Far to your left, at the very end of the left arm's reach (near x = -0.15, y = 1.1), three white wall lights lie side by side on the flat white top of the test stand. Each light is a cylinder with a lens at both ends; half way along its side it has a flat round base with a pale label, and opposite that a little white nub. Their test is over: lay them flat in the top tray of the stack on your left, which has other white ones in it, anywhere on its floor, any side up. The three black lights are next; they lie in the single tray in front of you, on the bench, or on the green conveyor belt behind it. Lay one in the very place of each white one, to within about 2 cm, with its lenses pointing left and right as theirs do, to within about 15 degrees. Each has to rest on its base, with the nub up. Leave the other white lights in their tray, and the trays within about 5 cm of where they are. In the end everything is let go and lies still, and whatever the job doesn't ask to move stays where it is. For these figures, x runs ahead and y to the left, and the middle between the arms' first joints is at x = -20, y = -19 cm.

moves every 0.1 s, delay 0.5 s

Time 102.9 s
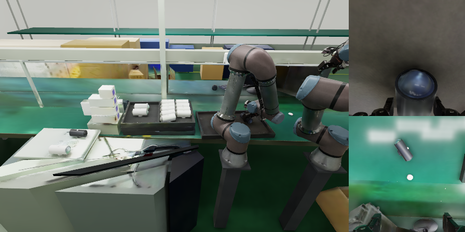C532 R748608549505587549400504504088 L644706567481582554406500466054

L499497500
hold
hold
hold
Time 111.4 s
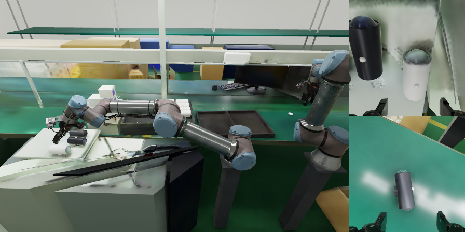C532 R750675559507599487409501458073 L333676462440580504494500400074

R500504501
R500502501
hold
hold
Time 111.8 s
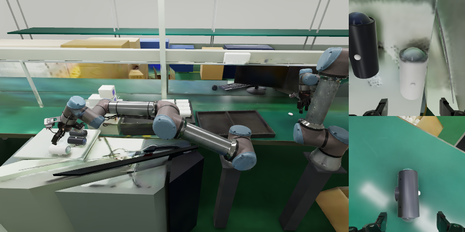C532 R751691561515596475414500448073 L332677461440580504495500400074

hold
L500498501
L500497501
L500497501
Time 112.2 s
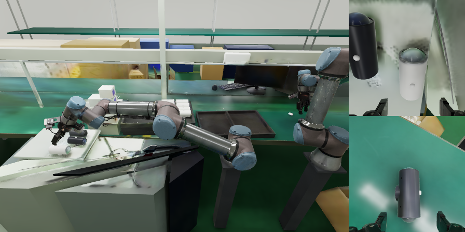C532 R751693561516595474415500447073 L332677461440580504495500400074

L500497500
L500498500
hold
hold
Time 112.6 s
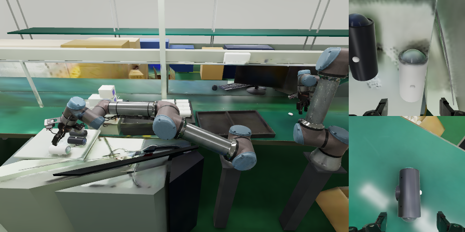C532 R751693562516595474415500447073 L332678461441580504495500400074

hold
hold
hold
R503511497 L498516500
R507522494 L496531500
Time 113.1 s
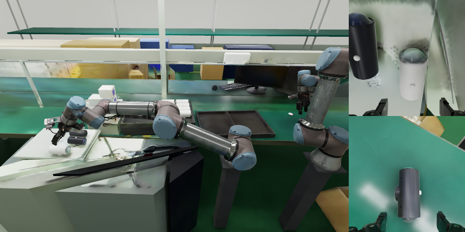C532 R751693561516595474415500447073 L332677461440580504495500400074

R508534492 L495545500
R509544492 L496558500500501500500
R507545493 L497551500
R504544495 L499543499
R502535497 L500532499
R501526499 L500524498
R501518499 L500516499500500499460
R501513500 L500510499500500499460
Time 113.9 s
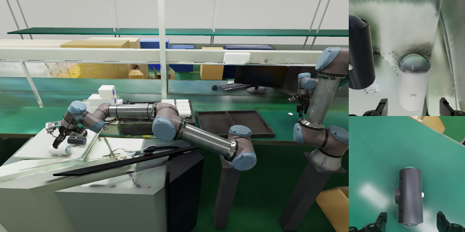C532 R753699560516595474415500447073 L331685461440580504494500400074

R500508500499500500460 L500506499500500499460
R500505500499500500460 L500503499
R500502500499500500460 L500502499500500500460
R500500500 L501501499500500500460
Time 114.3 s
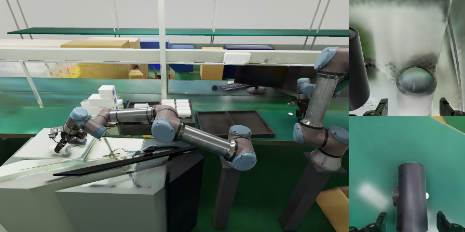C532 R753708559516595474415500447073 L331692461440580504494501400074

R500499500500500500460 L500500499500500500460
R500498501500500500460 L501499499500500500460
R500497501500500500460
R500496501500500500460
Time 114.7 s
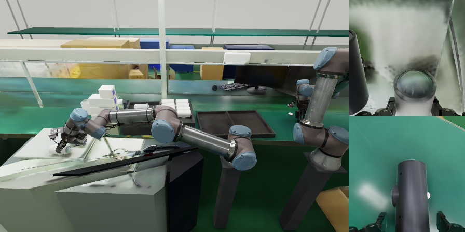C532 R753710559516595474415500447067 L331693461440580504494501400052

R500496501
R500497501
R500498501
hold
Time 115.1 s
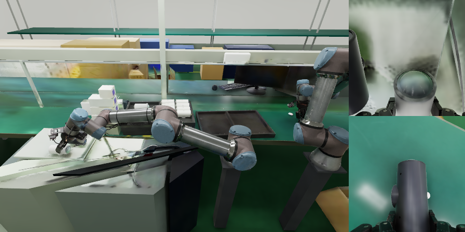C532 R753710559516595473415499447049 L331694461440580504494501400052

hold
hold
hold
hold
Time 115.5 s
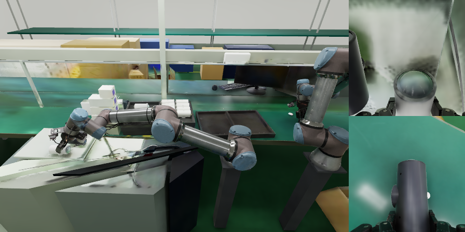C532 R753710559516595473415499447049 L331693461440580504494501400052

hold
R501485500 L501486500
R501470500 L503472500
R489447497498503503490 L514451505
R476429494496507507490 L525434510500499500490
R447436487492515515490 L547435523
R421449481489522523490 L565441536500497500490
R400466480488527528490 L579452546
R387479480488529531490 L589462553500497500490
R380487485490529532490 L595471557
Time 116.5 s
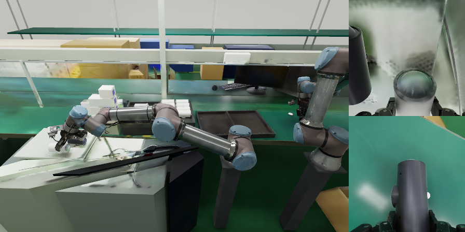C532 R753703559515595473415499448049 L332687461440580504494501400052

R376491490491528531490 L598477559500497500490
R375494496493526530490 L599482560
R374497499495525528490 L599484560
R374498504497523526490 L599487561500498500490
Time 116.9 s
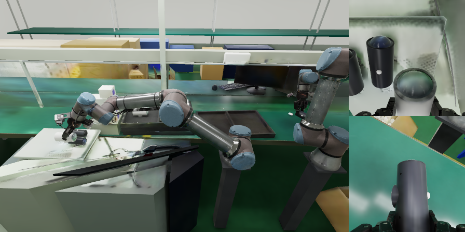C532 R736690555495594465409481462049 L345673468440580503495501400052

R374500507498521525490 L599488561
R375501511499519523490 L598491563500498500490
R376501513500518522490 L598492564
R376499516501518522490 L596495566500498500490
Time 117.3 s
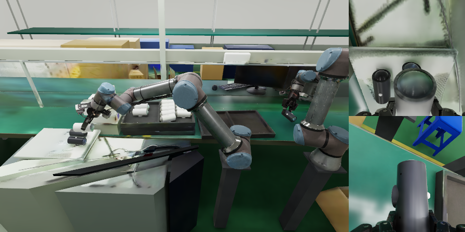C532 R707688553463586464412456486049 L368666482440580502497500400052

R376496518501517521490 L595498568
R377492519502517521490 L591502571500497500490
R379489520503517521490 L588506574
R385486520503516520490 L581516578
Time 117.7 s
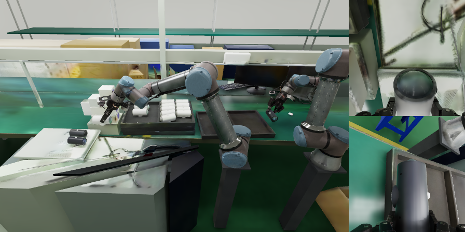C532 R677688555440575472422438502049 L392663497440580501499500400052

R391484519504515519490 L575525582499497500490
R398482518504514518490 L557543569
R403481517504514518490 L540559556
R403478518505514518490 L524561537
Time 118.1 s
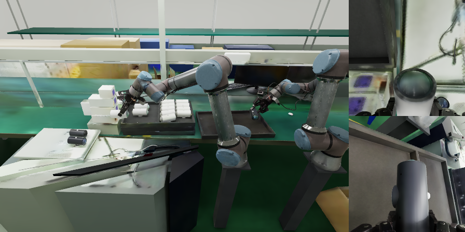C532 R647687561425564483434425511049 L414662514440580500501501400052

R401475521506515518490 L513561522
R399473522507515518490 L507547512
R397471524508516518490 L503534506
R409474521508514517490 L502524503
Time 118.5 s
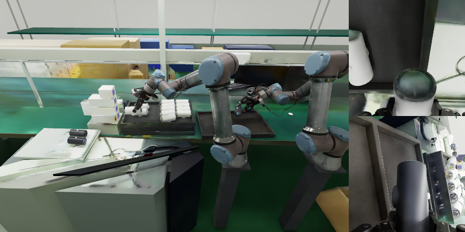C532 R621684567415552497448416516049 L432667532440580499503500400052

R423477518507512514490 L501517501
R448484511505508510490 L500512501
R468490507503505507490 L500508500
R483495503501503504490 L500506500
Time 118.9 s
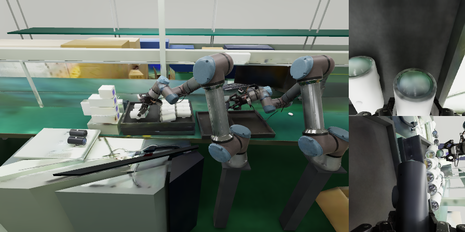C532 R598678573409540510462409517049 L436681539440580498503500400052

R492498502 L500504500
R496500501 L500503500
L500503500
L500502500
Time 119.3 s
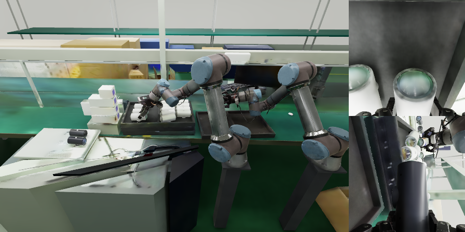C532 R579672577406528521475404515049 L437685539440580498503500400052

hold
hold
hold
hold
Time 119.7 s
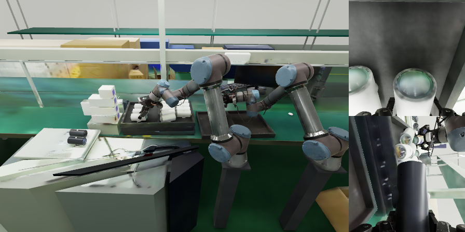C532 R575671578406525523478404514049 L437685540440580498503500400052

hold
L501500500500500500516
L500500500500500500516
L500500500500500500516
L500500500501500500516
L500500500501500500512
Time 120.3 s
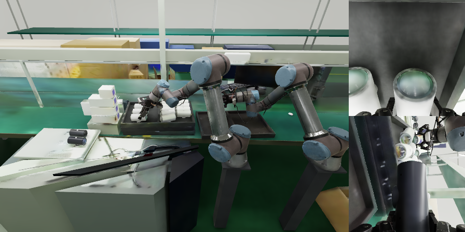C532 R575671578406525524478404515049 L437686539440580498504500400052

hold
hold
hold
hold
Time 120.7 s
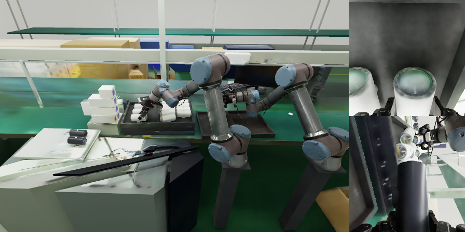C532 R575672578406525523478404515049 L437686539440580498504500400062

hold
hold
hold
L502485501
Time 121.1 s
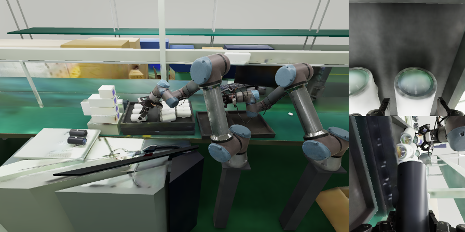C532 R575672578406525523478404515049 L437686540440580498504500400068

L504472501
L516451503499505500500
L528434506499511501500
L552435512500524501500
L573441517500535501500
L591456521500544501500
L602467524500550501500
L609477525500553501500
L612484526500554501500
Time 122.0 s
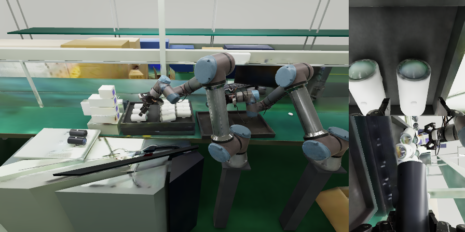C532 R575671578406525523478404515049 L440676540440580500500500400068

L614488526501554501500
L615491526501554501500
L616493526501554501500
L617494526501555501500
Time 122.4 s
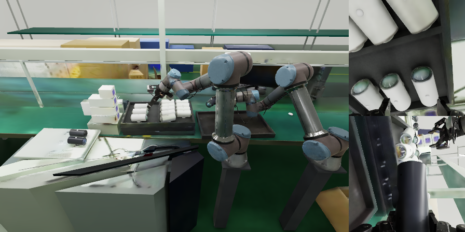C532 R575671578406525524478404515049 L459664545443580520468500405068

L617494526501555501500
L617494525501555501500
L617494524501556501500
L617494524501556500500
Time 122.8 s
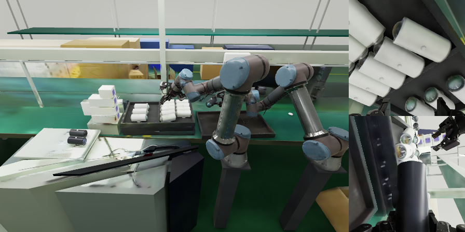C532 R575671578406525524478404515049 L486661551457579543430500429068

L617494523501556500500
L618494523501556500500
L614494522501554500500
L609494521501552500500
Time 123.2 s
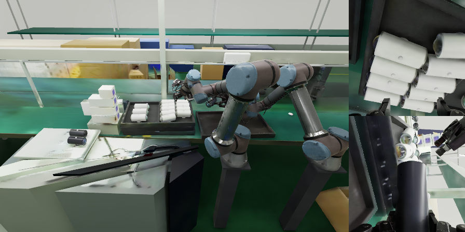C532 R575671578406525524478404515049 L514659557480579558406500467068

L592494518501544500500
L576495514501537499500
L552497510500525499500
L532498506500516500500
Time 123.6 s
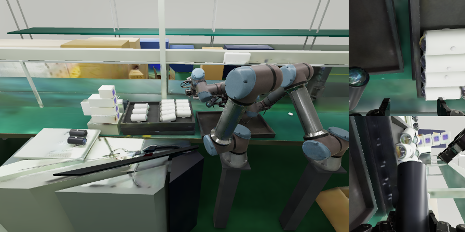C532 R575671578406525524478404515049 L542658563508578561401500513068

L518499503500509500500
L509500502500504500500
L504500501
L502500501
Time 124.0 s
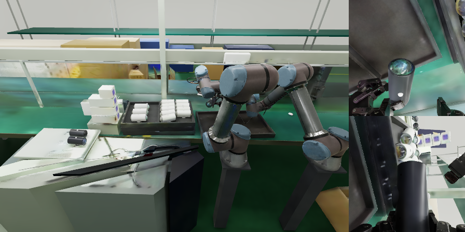C532 R575671578406525524478404515049 L565656568531578555413500549068

hold
hold
hold
hold
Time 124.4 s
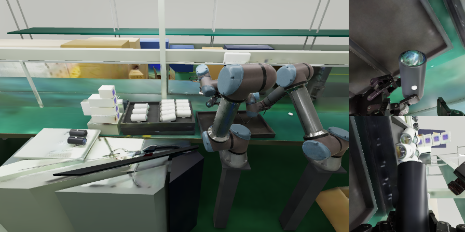C532 R575671578406525524478404515049 L571656569537578551418500558068

hold
L498512500499498497500
L497523499498495494500
L497535499498495493500
L497544499498495493500
L498543499498496495500
L499539499499498497500
L499530499
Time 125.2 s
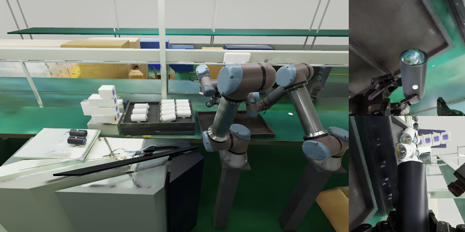C532 R575671578406525524478404515049 L571656569537578551419501558068

L500522499
L500514499
L500508499
L500505499500499500460
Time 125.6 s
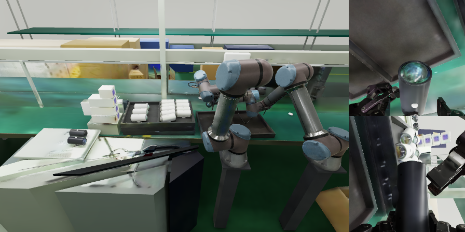C532 R575671578406525524478404515049 L571665569539576551417506555068

L499502499500499500460
L499502499500499500460
hold
L500501499500500500460
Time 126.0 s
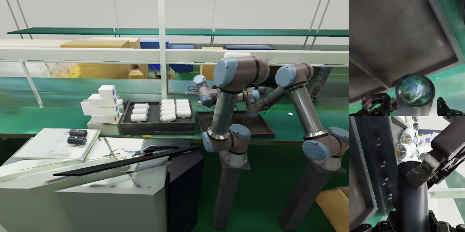C532 R575671578406525524478404515049 L571671569540576551416507554068

L500501499500500500460
L500501499500500500460
L500500500500500500460
hold
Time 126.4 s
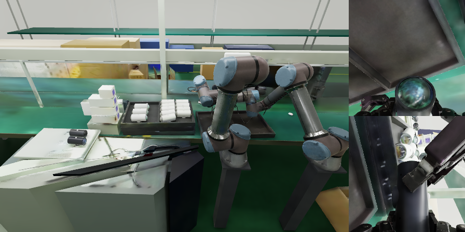C532 R575671578406525524478404515049 L571672569540576551416507554051

hold
hold
hold
hold
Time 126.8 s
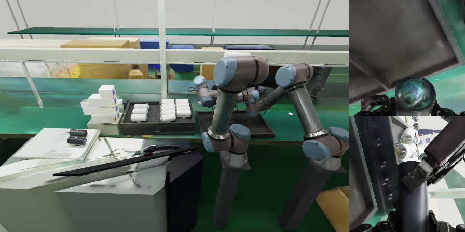C532 R575671578406525523478404515049 L571672569539576552416507554049

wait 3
R500500500500500500526
R500500500500500500526
R500500500500500500526
R500500500500500500526
R500500500500500500522
R500500500500500500506
hold
hold
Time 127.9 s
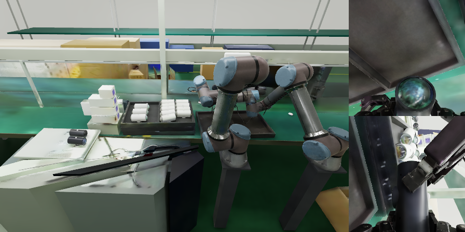C532 R575671578406525523478404515051 L571672569539576552416507554049

hold
hold
hold
hold
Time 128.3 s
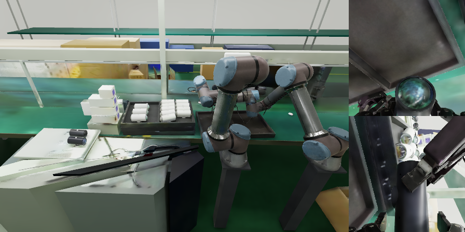C532 R575671578406525524478404515075 L571672569539576551416507554049

hold
R512497497 L489491504
R524493494 L478482508
R547487488 L453474505500496500490
R565482483 L432469500500492500490
R581478479 L413474487500486500490
R591475476 L400480474500480500490
R593474475 L392487464500477501490
R591475475 L389492457500474501490
R577479479 L387495452500473501490
R564482482 L387496450500472501490
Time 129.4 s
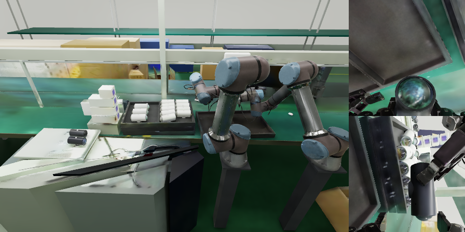C532 R585669576406525524478404515075 L561667570538576553414507551049

R543488487 L387497448499472501490
R526493492 L387498447499472501490
R514496495 L387499446499472501490
R507498497 L387500445499472501490
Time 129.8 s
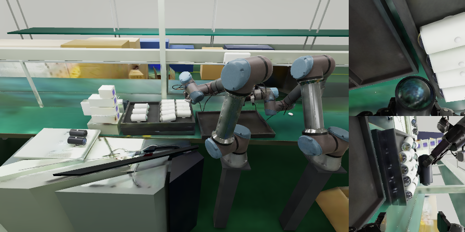C532 R607663571406526524477404515075 L536663563528576559407507535049

R503499499 L388500444500471501490
L388500443500471501490
L389501442500471501490
L389502441500471501490
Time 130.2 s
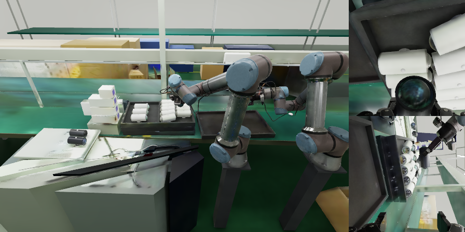C532 R619660567406525524478404515075 L509662552513576563401506513049

L389502440499471501490
L390503439499471501490
L390504439499471501490
L390505439499471501490
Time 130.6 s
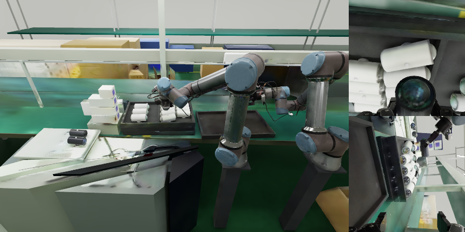C532 R620659567406525524478404515075 L482661539497577564401505489049

L390506439499471501490
L390507439499470501490
L390508439499470501490
L391510439499470500490
